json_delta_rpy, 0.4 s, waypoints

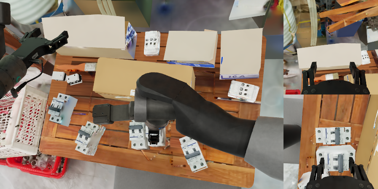R 262 -8 103, -1 26 -97, 100 8 1, 52. L 461 229 258, 79 -11 -61, -14 -99 -1, 72. Camera 157 -198 866, 23 28 -93, 7 -96 -27

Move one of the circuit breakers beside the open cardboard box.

{"right": {"position": {"x": -2.8, "y": 3.9, "z": -10.7}, "rotation": {"roll": 0.2, "pitch": 0.0, "yaw": 0.1}, "grip": 0.16}}
